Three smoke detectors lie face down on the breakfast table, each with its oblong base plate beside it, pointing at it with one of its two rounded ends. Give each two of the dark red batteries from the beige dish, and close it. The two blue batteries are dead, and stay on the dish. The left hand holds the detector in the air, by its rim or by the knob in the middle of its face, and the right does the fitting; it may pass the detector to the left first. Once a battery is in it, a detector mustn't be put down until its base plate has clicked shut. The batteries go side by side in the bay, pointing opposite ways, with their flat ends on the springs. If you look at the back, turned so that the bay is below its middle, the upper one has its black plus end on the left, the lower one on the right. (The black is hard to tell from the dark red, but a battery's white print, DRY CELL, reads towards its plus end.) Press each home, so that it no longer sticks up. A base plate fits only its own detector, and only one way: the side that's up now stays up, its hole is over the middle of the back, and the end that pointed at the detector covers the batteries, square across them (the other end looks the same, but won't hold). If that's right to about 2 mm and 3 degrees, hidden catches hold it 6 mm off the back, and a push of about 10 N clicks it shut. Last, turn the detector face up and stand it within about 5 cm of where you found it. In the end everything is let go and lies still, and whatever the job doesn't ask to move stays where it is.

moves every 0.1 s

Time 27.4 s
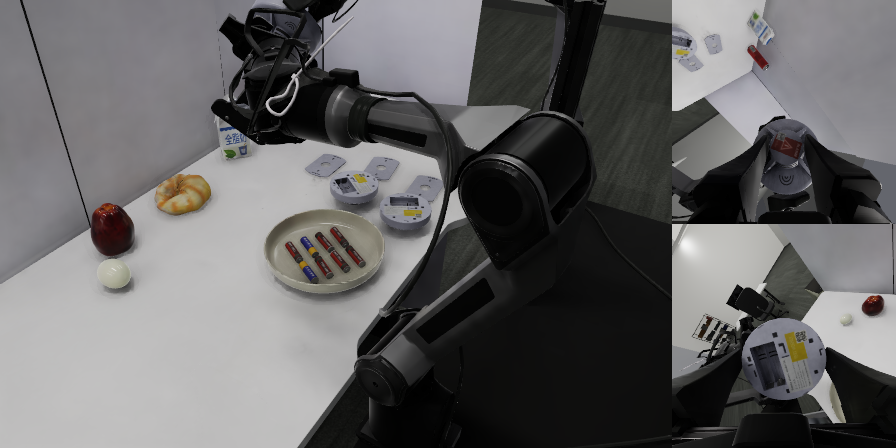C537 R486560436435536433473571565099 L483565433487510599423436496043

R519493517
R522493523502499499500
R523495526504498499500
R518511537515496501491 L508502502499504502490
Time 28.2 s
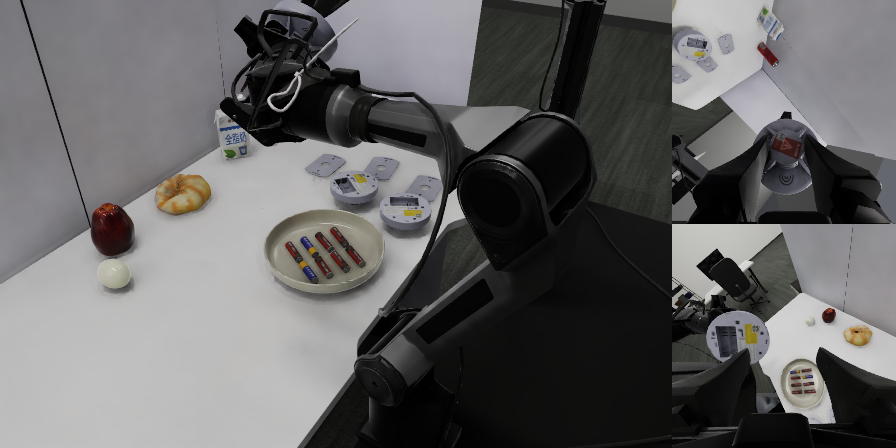C537 R492567460437553443457537582080 L490568433498514599426433508043

R488586531538473500490 L527509500496513505490
R491589510533467499486 L518505500498508504490
R495590495528463498490 L510502500499505502490
R501588479525459497485 L505501500
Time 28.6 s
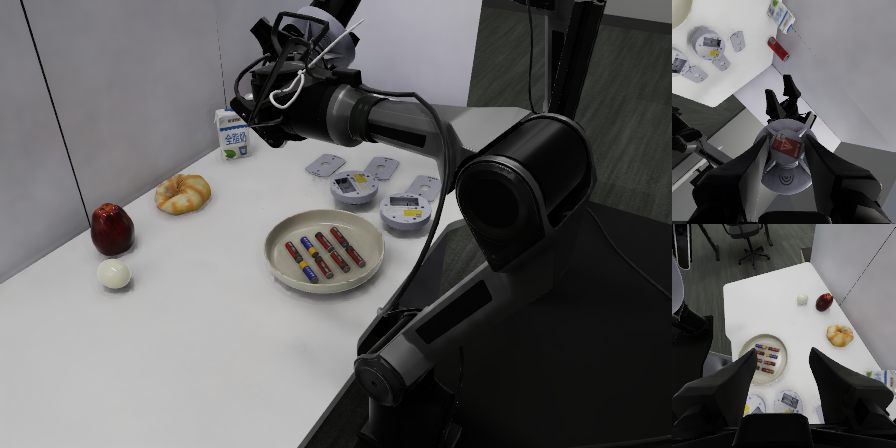C537 R488593464454571447428506569061 L495569434506517598429431516043

R505585466523456497489 L504500500
R510579460523455498486 L503500500
R512573458522455499490
R514568459522455500486
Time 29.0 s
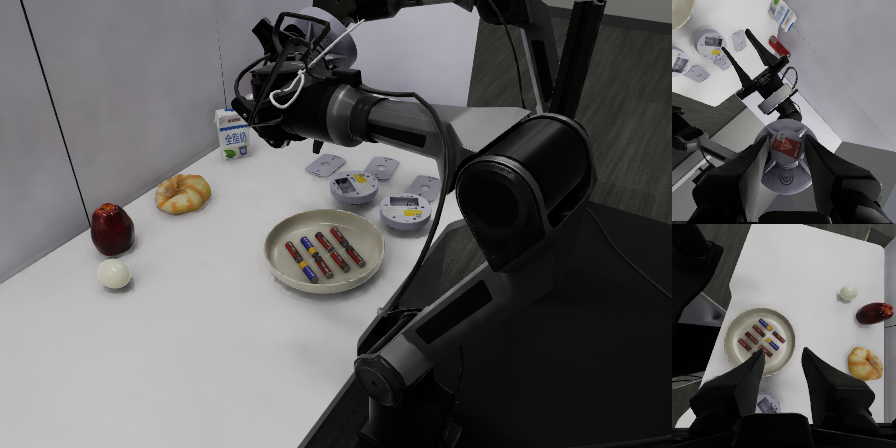C537 R489618450479584450404491526042 L495569433507517598429431517043

R515567460522455500490
R516567464521457500486
R516567467519459500490
R514562476515468499495
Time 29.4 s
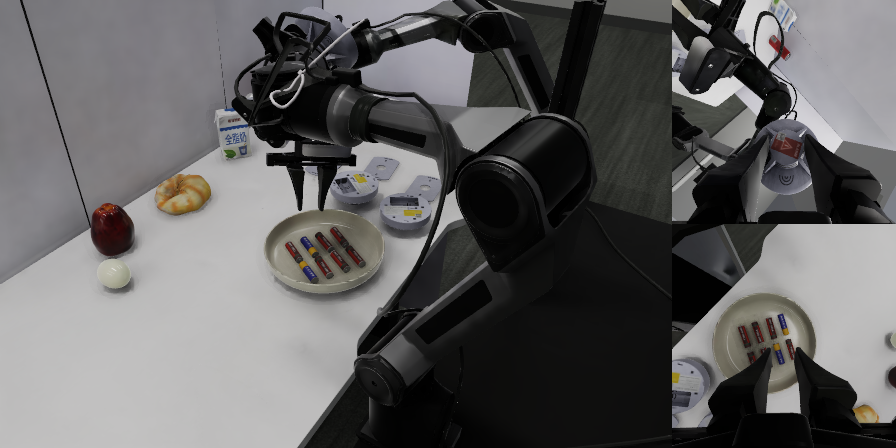C537 R494638437498593463404488476026 L495569433507517598430431517043

R510557483512476499500
R506546492508485499500
R503537498506492499500
R502524502504496498500
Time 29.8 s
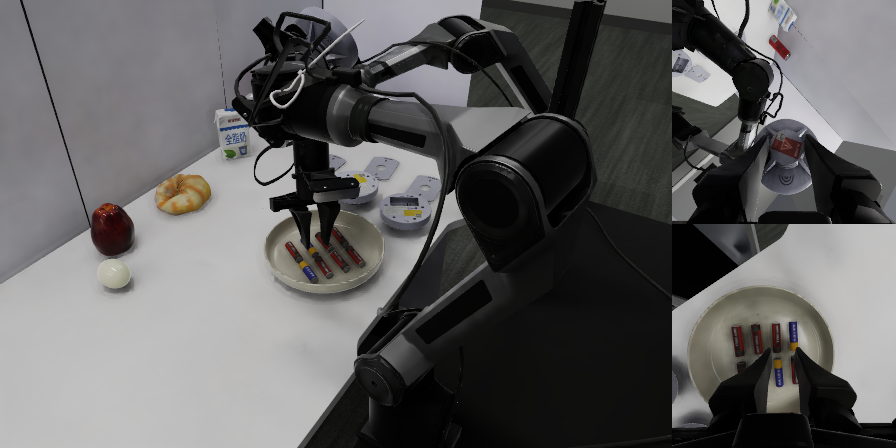C537 R495651433503595470410489459026 L495569434507517598430431517043

R504516503503499497500
R505511504502499497500
R505508503
R505507503502500497500
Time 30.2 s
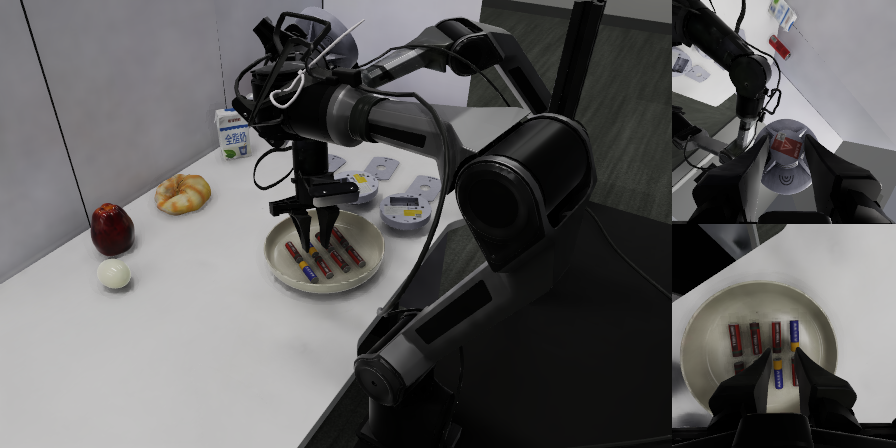C537 R495652433503595470410490458026 L495569434507517598430431517043

R505507503502500497500
R505507503502500497500
R503505502
R503503501
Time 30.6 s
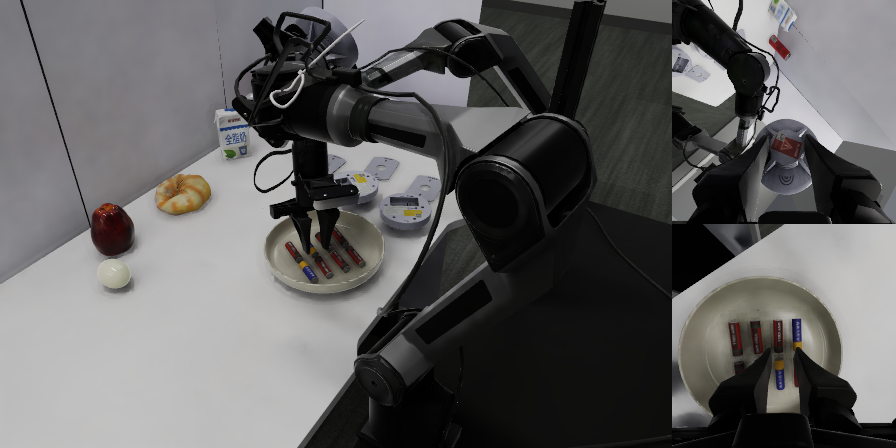C537 R495654434504596472410491457026 L496569434507517598430431517043

R503501500
R502500500
R502500500
hold
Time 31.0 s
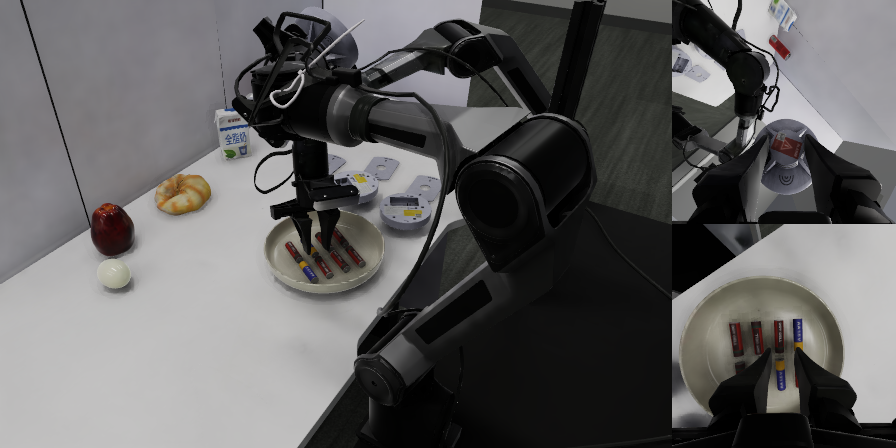C537 R496654434504596472410492457026 L496569434507517598430431517043

hold
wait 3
R502502501500499500500
R504503502500498500500
R503507502
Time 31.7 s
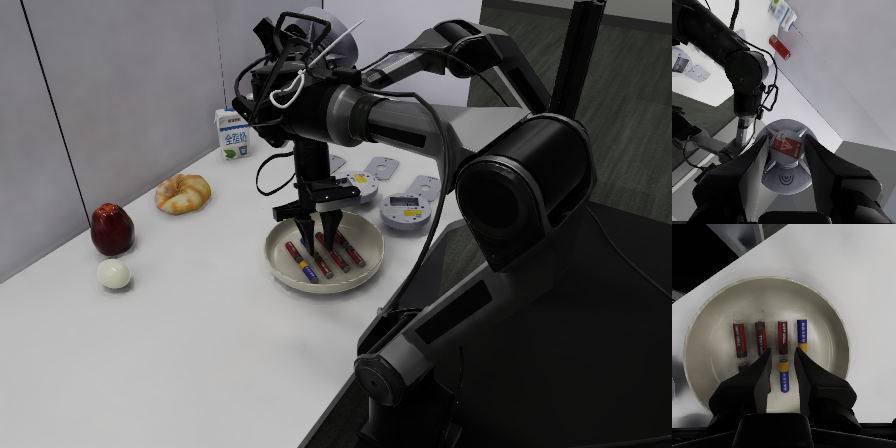C537 R497655434507596473410494457026 L496569434507517598430431517043

R500510501
R496511500
R495513500
R495511499
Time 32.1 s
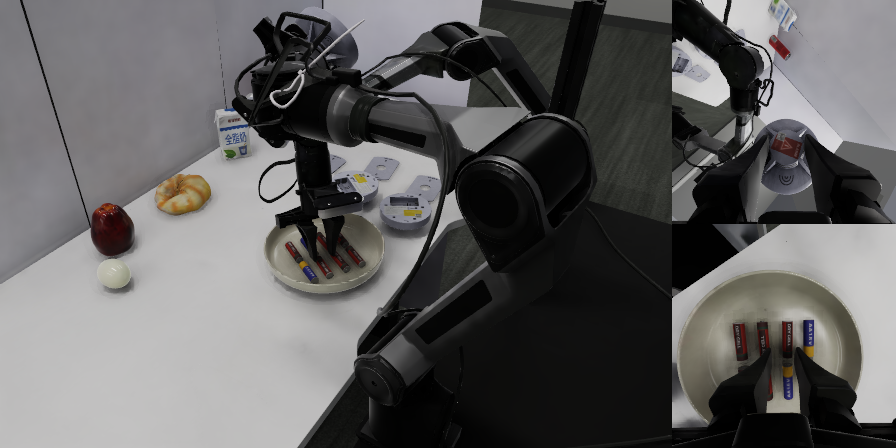C537 R498658435508596473410495456026 L496569434507517598430431517043

R496509499
R496504499
R496501499
R496500499
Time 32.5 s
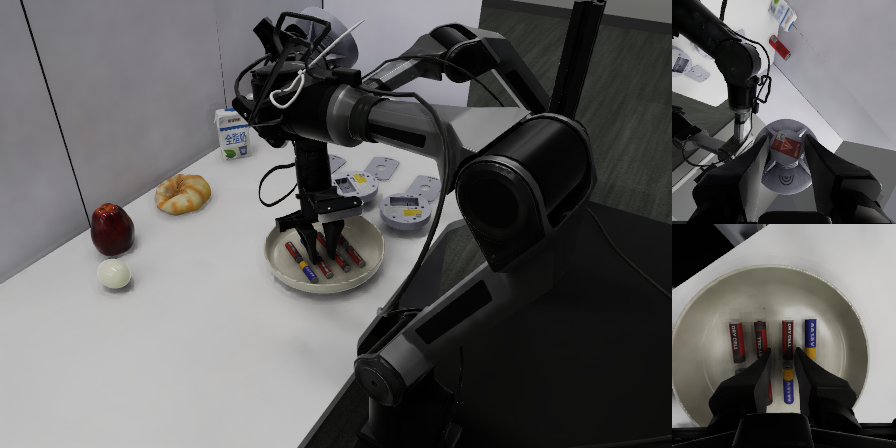C537 R498660435507596473411495456026 L496569434507517598430431517043

R496500499
R496500499
R497500499
hold
hold
